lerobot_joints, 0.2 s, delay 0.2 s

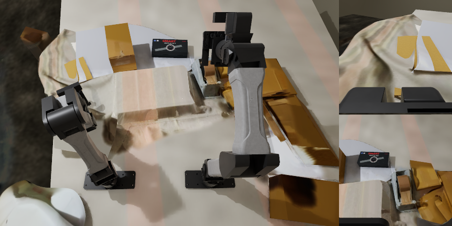R joints 1 80 101 -61 0 0, 337 -194 324, 76 2 -65, 2 -100 0, 73. L joints 26 110 28 64 -4 -1, 378 393 10, 83 47 -30, 50 -87 0, 0. Camera -143 -16 866, 46 -3 -89, -1 -100 2
{"right_j1.pos": 0.9, "right_j2.pos": 79.6, "right_j3.pos": 100.8, "right_j4.pos": -61.4, "right_j5.pos": -0.1, "right_j6.pos": 0.1, "right_grip.pos": 99, "left_j1.pos": 25.7, "left_j2.pos": 110.4, "left_j3.pos": 28.3, "left_j4.pos": 64.4, "left_j5.pos": -3.9, "left_j6.pos": -1.4, "left_grip.pos": 0}

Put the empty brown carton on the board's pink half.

{"right_j1.pos": 0.9, "right_j2.pos": 79.6, "right_j3.pos": 100.8, "right_j4.pos": -61.4, "right_j5.pos": -0.1, "right_j6.pos": 0.1, "right_grip.pos": 99, "left_j1.pos": 25.6, "left_j2.pos": 110.8, "left_j3.pos": 30.0, "left_j4.pos": 63.2, "left_j5.pos": -3.9, "left_j6.pos": -1.1, "left_grip.pos": 0}
